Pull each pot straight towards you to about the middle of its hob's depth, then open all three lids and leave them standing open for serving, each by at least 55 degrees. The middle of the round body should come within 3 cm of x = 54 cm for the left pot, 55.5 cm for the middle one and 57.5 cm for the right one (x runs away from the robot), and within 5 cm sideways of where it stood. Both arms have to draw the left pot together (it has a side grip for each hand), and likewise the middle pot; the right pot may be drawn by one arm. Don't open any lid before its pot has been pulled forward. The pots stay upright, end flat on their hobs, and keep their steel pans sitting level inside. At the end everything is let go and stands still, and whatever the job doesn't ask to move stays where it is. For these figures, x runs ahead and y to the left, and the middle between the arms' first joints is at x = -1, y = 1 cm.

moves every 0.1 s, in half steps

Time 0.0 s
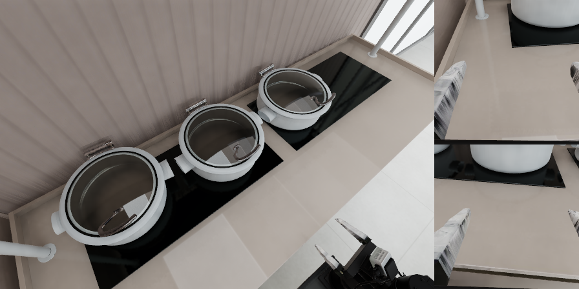C558 R575658269439514578578497562101 L439654182446511583584504554101

R493482510488504507500 L500476514491508506500
R487464520478506512500 L501454532485516512500
R483454530474510514500 L498444547480520513500
R481456533474508514500 L497454553476520511500
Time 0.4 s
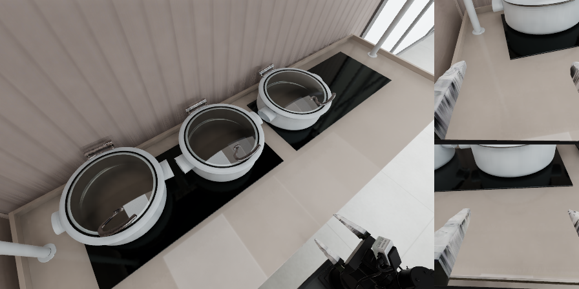C558 R572652272439518577579511560101 L439646186451511587587515547101

R485462541476512515495 L492462559477520509500
R480466542477508516495 L490466563479518510500
R484470547478510515495 L494472568479520510494
R484472550478510515500 L492476571481520511494
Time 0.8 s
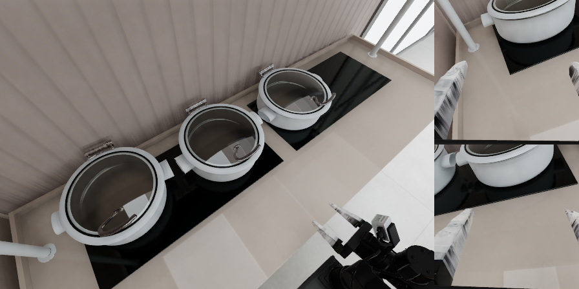C558 R568644281442524578581531550096 L438635198463516592590531531098

R483476551478508515500 L496480576482520512495
R486480555481508514500 L490486574482514512500
R491484558481512514500 L501492579482520512500
R489486557481510514500 L500494581482518512500
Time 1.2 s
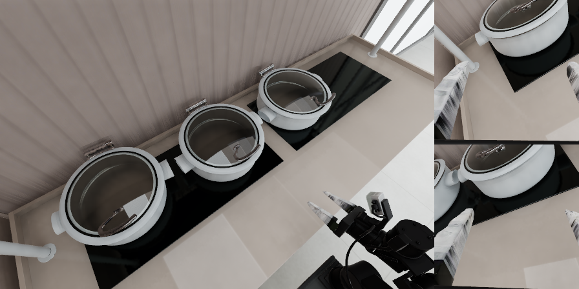C558 R565640291444528578579546541095 L437629211471520594588543519094

R489488557483508515500 L500500581484518513500
R492492559483508515500 L500502584486518515500
R494496561484508513494 L501508582487516513500
R496498562484510513494 L503512583487516513500
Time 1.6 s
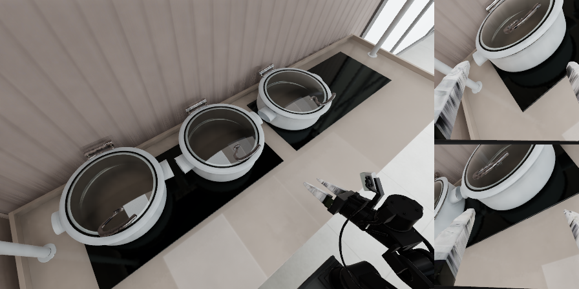C558 R564638302445531578576558531092 L437627225478522595584554507094

R497500560486510515500 L507516584488516514495
R495502559486508515500 L507520584488514514495
R497506560486508515500 L510524583488514514500
R498508561487508516500 L511526581488514514500
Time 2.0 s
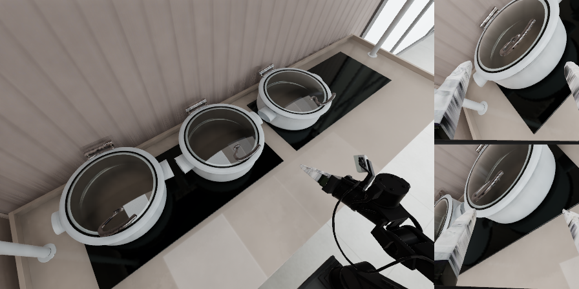C558 R563637314446532578570568521090 L439627239485523596577563497090

R498512561488508514500 L512530580491514513500
R499514559487508513500 L514532581491514513500
R499516559488506514495 L515538579490514515500
R501516560488506514495 L518540579493514514500
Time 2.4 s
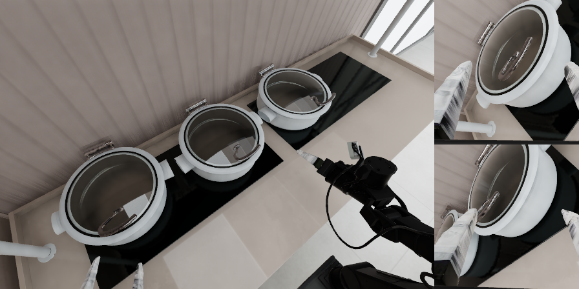C558 R563639325446532578564576512087 L441629253490524597569571489090

R502522559488508514500 L519544577493514514495
R501522558490508515500 L520546575493514514495
R500526555488506514500 L521548574493514514495
R502528556488506514500 L522550572495512516500
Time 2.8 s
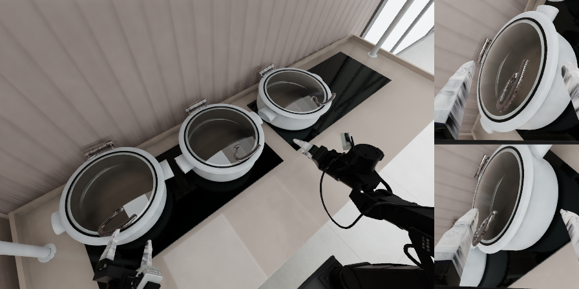C558 R563643336446532578556583504086 L445634267496524597559579483084

R502528556491508513495 L523554570495512516500
R500530555491506513495 L526556570495512516500
R499534552491506513500 L524558569496512517500
R499534552493506514500 L526560567496512517500
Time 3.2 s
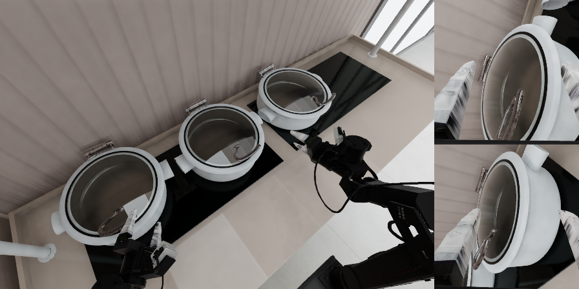C558 R563648346447530579547588498081 L449640279500523597548586480083

R498538551493506514500 L525566564496510517500
R497540548493506514500 L526566562498510518500
R495542547492506516495 L528570559498510518494
R492544545493506514495 L528572559499510516494
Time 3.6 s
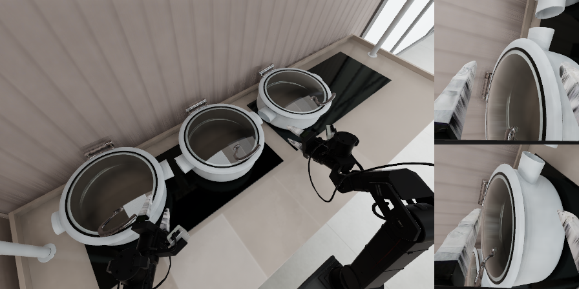C558 R562654356447528580537593492078 L454648290504521598535591479079

R489546543493504514500 L528574556501510517495
R488548540495504516500 L526578555500510519500
R483550537495504516500 L525582552500510519500
R480552535495502516500 L527580551501508520500
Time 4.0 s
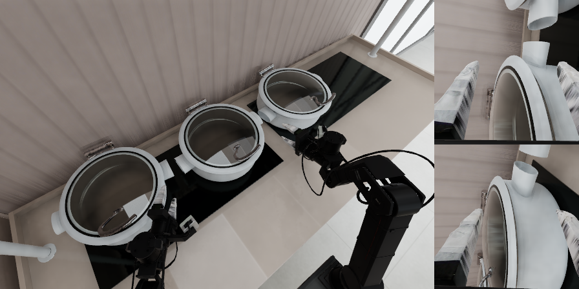C558 R560662364446524581526596488077 L458657301507517598521596482076

R485534519496500509500 L516562530498504513500
R486530515497502508495 L515560524498504511500
R483530515498502511495 L514554526503504514500
R478528515500500512500 L513548528506504513500
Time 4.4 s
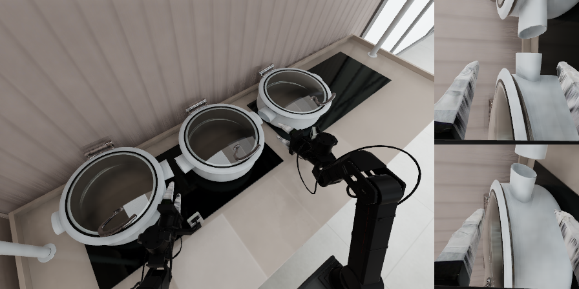C558 R557667367445521581519597488073 L461664306509514599511598485076

R487530508496500507500 L509546515497504508500
R487520506498500506500 L507542512497502508494
R487514506500502507500 L506534513502502508494
R485516505500500507500 L506528513503502507500
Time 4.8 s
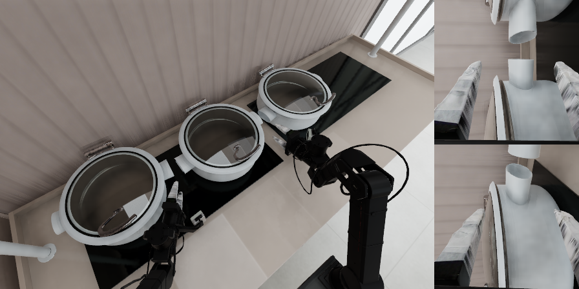C558 R556670369445518582514598488073 L462669309509513599506599487071

R487522501 L505532510500502507500
R489518502498500503500 L505528508500502507500
R489512502499500504500 L505524508501502506500
R489514502499500504500 L505522508501502506500
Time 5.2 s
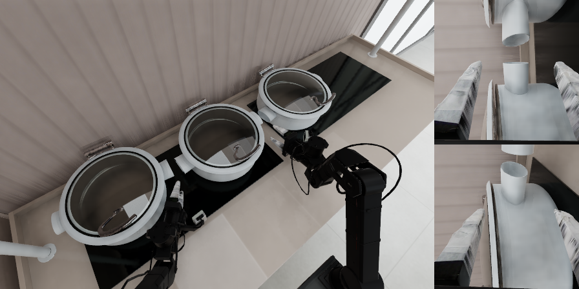C558 R554672369445517582512598487073 L462672310509512599502599488071

R491516503498500506500 L505524508500500507500
R493512500 L504518505
R496508499 L503514502
R497504498 L502508501
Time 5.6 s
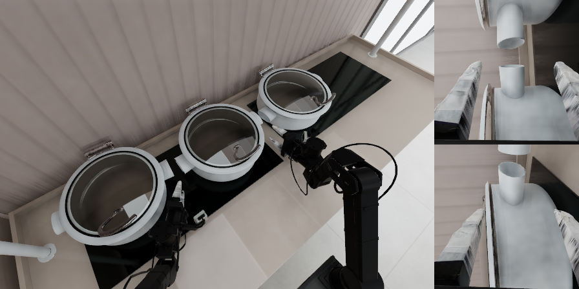C558 R553673370444516582510599487073 L463674311510512599499599488071

R497504498 L500506500
R497506498 L500504500
R497504498 L500504500
R498504499 L500504500
R500504500
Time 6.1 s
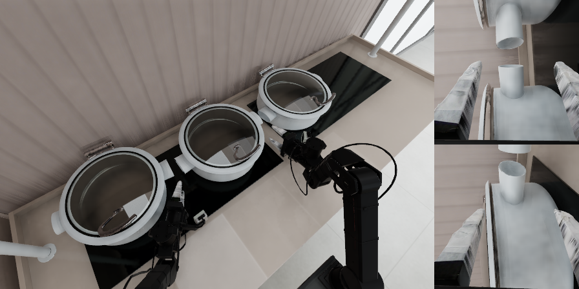C558 R553673369444516581510599487073 L463674311509512599499599488071

hold
hold
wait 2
R481504521502500501500 L496502524503502499500
R464506541505500503500 L493502548506500499500
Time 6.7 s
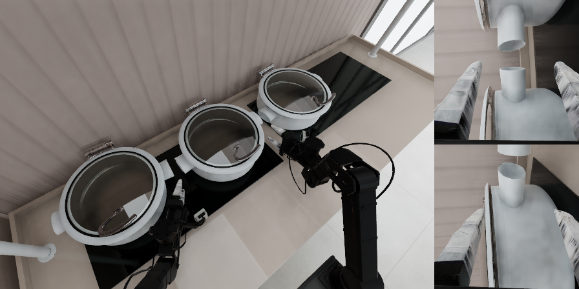C558 R551674372445515582509599488073 L463673314510510599499599490071

R450508551507500504500 L488508559508500498500
R454506549507500504500 L487518556506500499500
R469502532 L488524537
R479500529506500502500 L492522531501498498500
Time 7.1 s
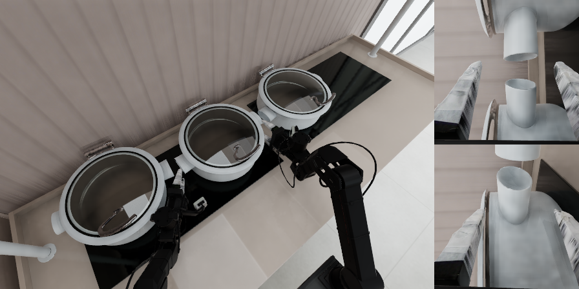C558 R544675380444511582506599491073 L462673323510505599499600495071

R482498531 L495516533503500499500
R480502527503500502500 L498512532
R483500522 L497514527501500498500
R490500515 L497514515
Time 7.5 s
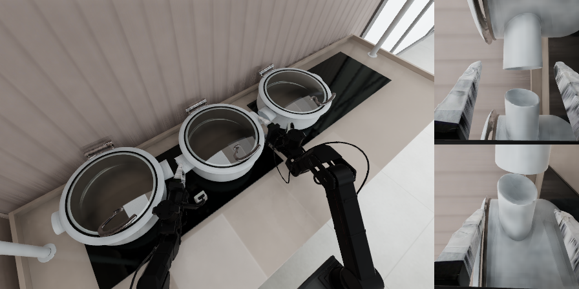C558 R541676384444509582505600493073 L462674328510503599499600497071

R492498512 L497514512
R492498512 L498512513
R491500513 L499506516
R491500513502500501500 L499506516
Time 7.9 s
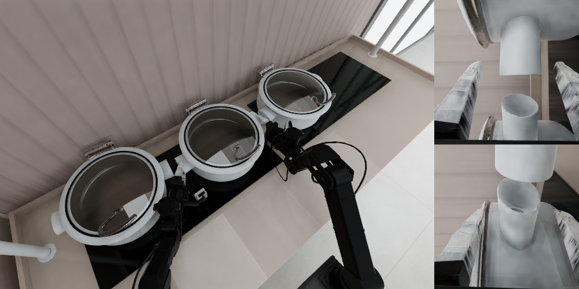C558 R539676387444509583505600493073 L462674332510503599499600497071

R491500513 L499506516
R492500512 L498508513
R496500507502500501460 L498508506501500498460
R498498503500500500460 L497510501501500498460
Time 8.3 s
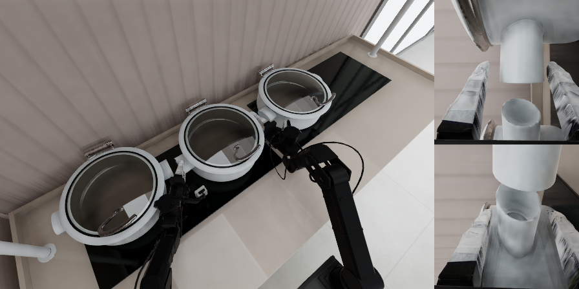C558 R538676388444508583505600494059 L462674334510503599499600497056

R499500502500500500460 L496508499498500499460
R500502500500500500460 L496502499498500499460
R500502500500500500461 L496500499500500500460
R500502500498500499461 L498502499500500500460
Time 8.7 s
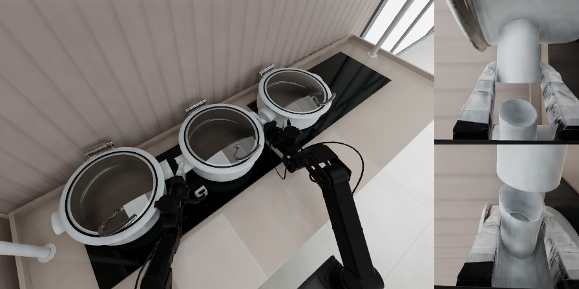C558 R538675389444507583505600494040 L462675333510503599499600497041

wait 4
R512502486 L507500490500502500490
R522502469500504500490 L514500483500504500490
R530504462 L516500479498506499490
R529504466498504499490 L518500480
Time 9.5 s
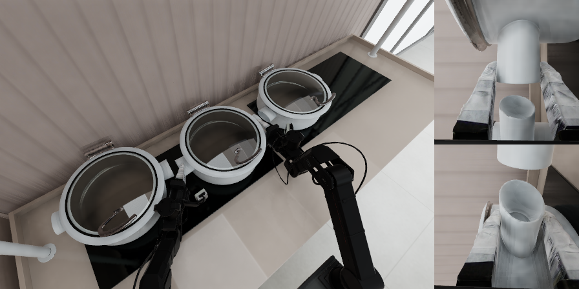C558 R540675383445507583504600495040 L463675331511502599500600498041

R526502474498506499490 L518500483498504499490
R522502485 L515500491
R519502489 L517500492498504499490
R519502489 L517500492
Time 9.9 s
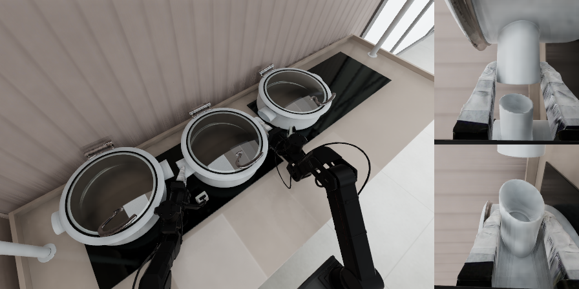C558 R542675380446507584505600494040 L464675329512502599500600498040

R522502488 L518502490498506499490
R522502488500504500490 L520502491498506499490
R524502489 L520502491
R522502488500506500490 L521502490
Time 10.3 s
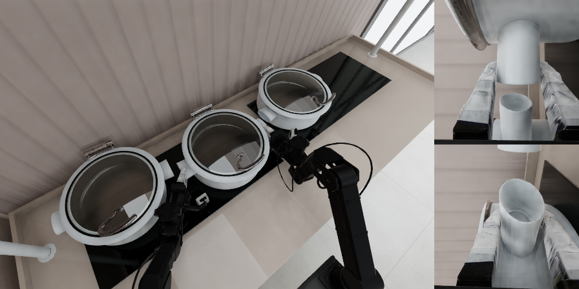C558 R543675378447507584505600495040 L464675328513502599500600498040

R519502493 L519502493
R517502499 L517500497
R513502502 L516502498
R513502502 L516504498
R513502502 L516504498
R513502502 L516502498
R513502502 L516502498
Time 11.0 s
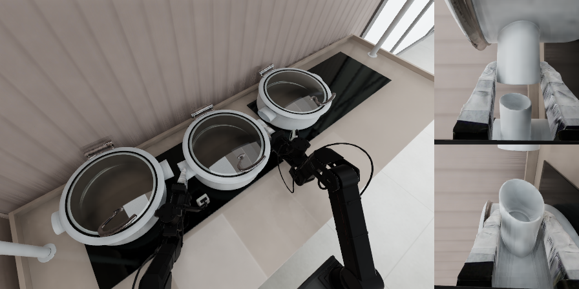C558 R544675377447507585504600495039 L465675327513502599500600498040

R513502502 L514502497
R513502502 L513504499
R512502503 L513502499
R509502504 L510500499
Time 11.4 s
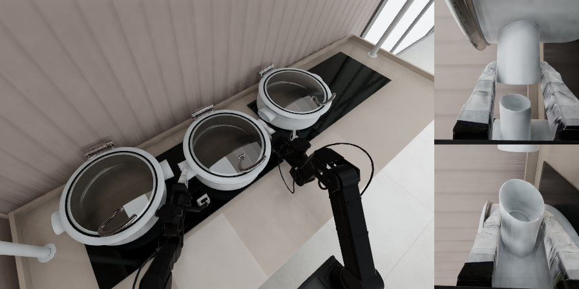C558 R545675377448507585504600495039 L466675327514503599500600497040

R508502503 L507500500
R508502503 L507500500
R508502503500502500531 L507500500500504500530
R505502503500502500531 L504500501500504500530
R500500500500500500526 L497500501501500503525
R482492495502494501507 L472496503503492502507
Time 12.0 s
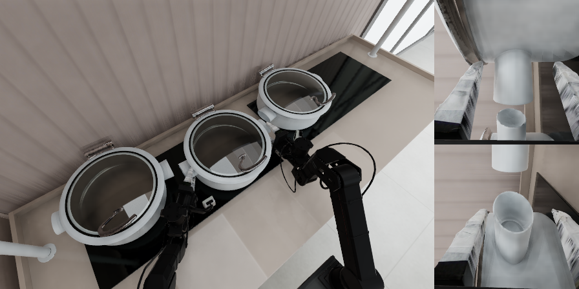C558 R549677378451509587505600493068 L472676326520504598500600496069

R482490495502494501500 L466494504503492502500
R488492497 L475496502
R494494498 L484498502
R511488476497498498500 L493496493
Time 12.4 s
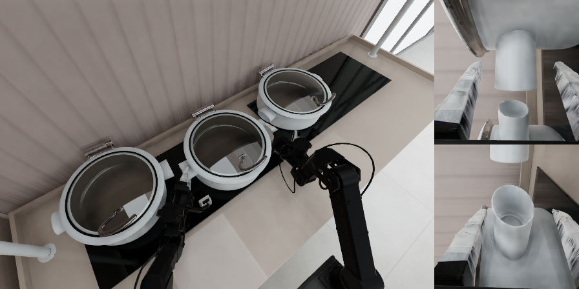C558 R547677376449510586505600492069 L468676326516503599500600497070

R526482453492500495500 L497496483497500501500
R537476440490500493500 L497498479
R541476441488500492500 L495488478
R548480445488502492500 L495484478499500502500
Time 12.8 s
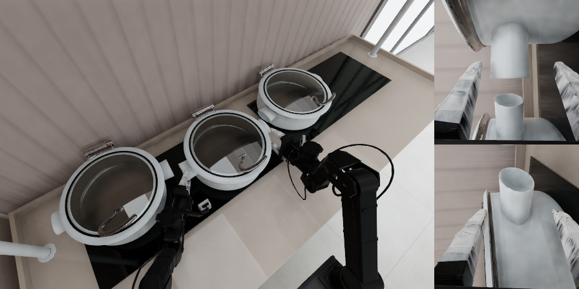C558 R553673366449518584509598485069 L467677323516506599500600494070

R551476447488504492500 L495488478
R560476463492508495500 L495486478497500501500
R567472474494508494500 L495486478
R572476492496510495493 L495486478
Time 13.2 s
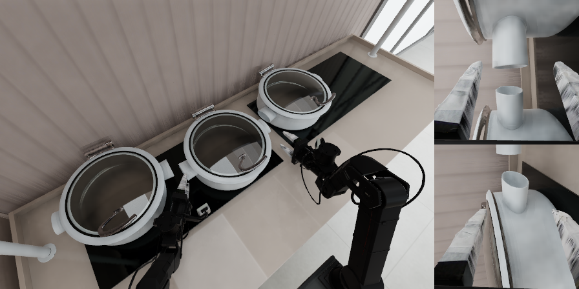C558 R564669359453524585512597479068 L467676319516508598499600492070

R574474503497512498493 L495488478497500501500
R572478514498512499491 L495492478
R572476521501512498495 L495488478
R570474524503512499493 L495488478499500502500
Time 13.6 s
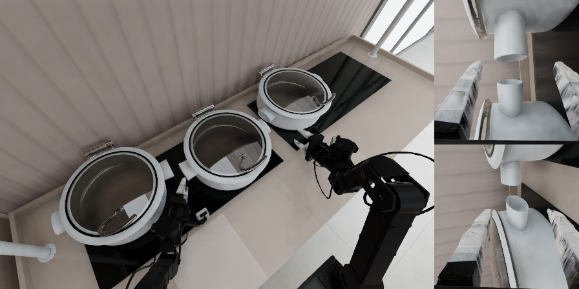C558 R576666361459527587511596476059 L466676315516509598499600491070

R571474527503512499495 L495490478
R567474532504512501494 L497488479497500501500
R566474534506512499500 L497490479
R564476537504512501495 L495488478
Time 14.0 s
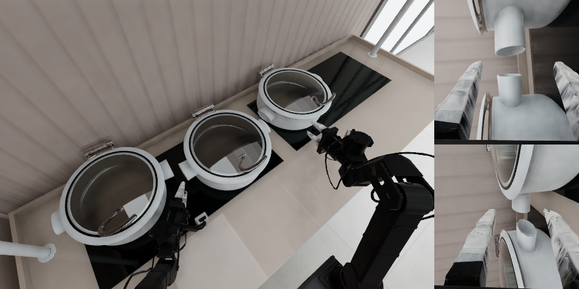C558 R588660367465524591509597478051 L465675311516511598498599489070

R563478539503512499500 L496490476497500501500
R560482544503510499500 L496492476
R559480546504510501500 L495488478
R538488530503506502500 L497490486
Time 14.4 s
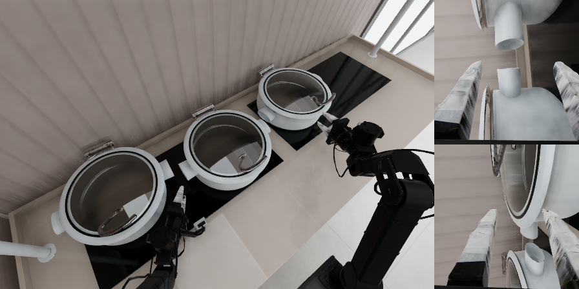C558 R600656375472521594507598480049 L465674307516513598498599487070

R533490526503506502500 L496492488497500501500
R535490527502506501500 L497494486
R536488529503506499500 L497494486
R525492516 L499494490
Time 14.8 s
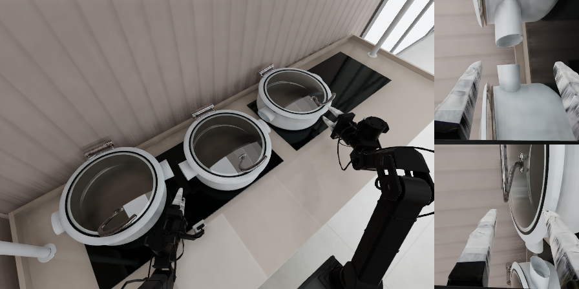C558 R606654380475519595506598482049 L464674304515514598498599486070

R519496515502502501494 L500496493
R519498515500504500494 L498496492
R522496514 L498496492
R518494512502502501500 L500496493497500501500
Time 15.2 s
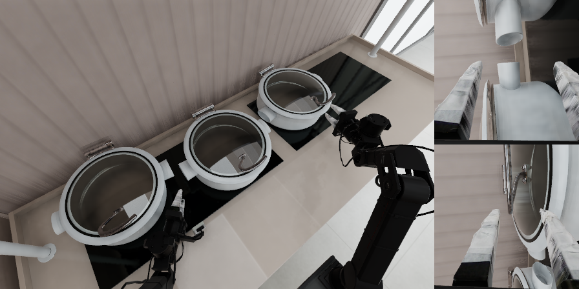C558 R608653383476519595505598482043 L464674303515514598498599486070

R517496511 L499496494
R517500511500504500500 L499496494
R515498510 L500498493
R515496510 L499498494
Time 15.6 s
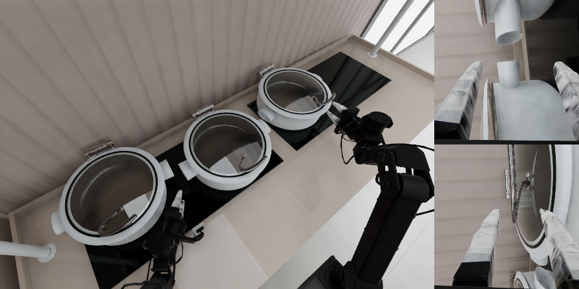C558 R610652385477518596505598483043 L464673302515516598498599485070

R513498506 L499498497
R509502501
R504502501
R504502501
R504502501
R504504501
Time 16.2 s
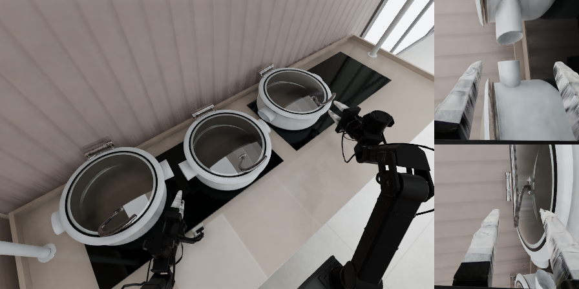C558 R611651385478518596505598483043 L464673302515515598498599485070

R503502499
hold
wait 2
R496502521504500501500
R489506538506500502500
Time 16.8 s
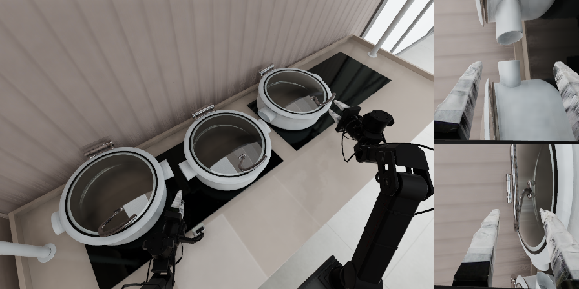C558 R612652388479517596504599484043 L464673302515515598498599485070

R488510537
R484508532504498501500
R489502531
R490504527504500501500
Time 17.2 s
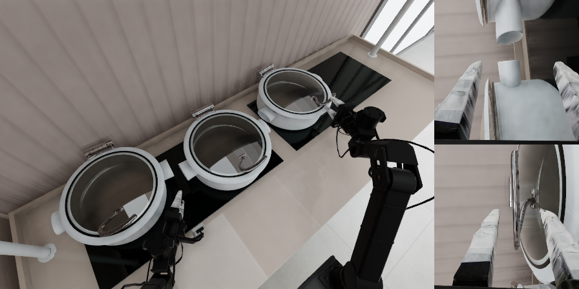C558 R611652393478514597504599487043 L464673302515515598498599485070

R491502518
R490502515
R492500516
R492502516502500501500
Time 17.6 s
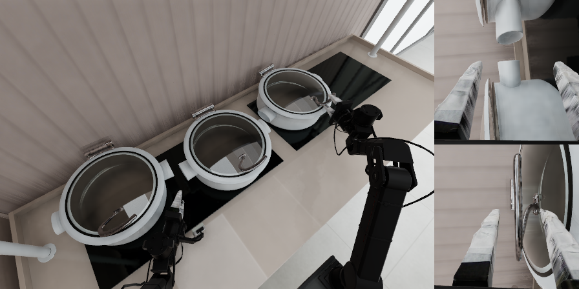C558 R610653397478513597504599488043 L464673302515515598498599485070

R492506516
R492506516502498501500
R493502510
R495502504502500501460
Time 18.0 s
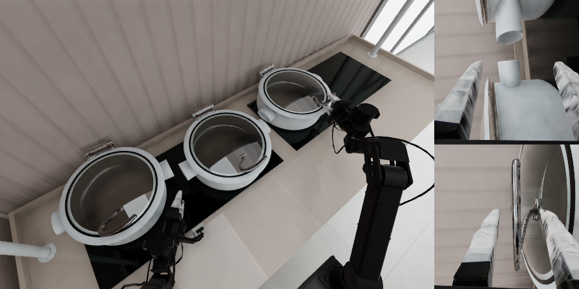C558 R610653399478512597504599489036 L464673302515515598498599485070

R494500501502500501460
R494502501499500502472
R494504501499500502491
R496508499497500501493
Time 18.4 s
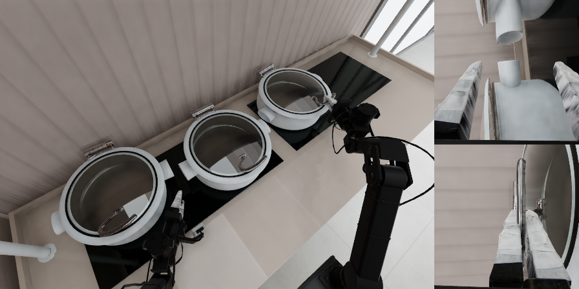C558 R609652399478510597504599491008 L464673302515515598498599485070

R496506499497500501493
R494506501499500502493
R494506501
R494506501
R496506499
R494506501
R496506499
R494506501
R494506501
R496506499
R504504483
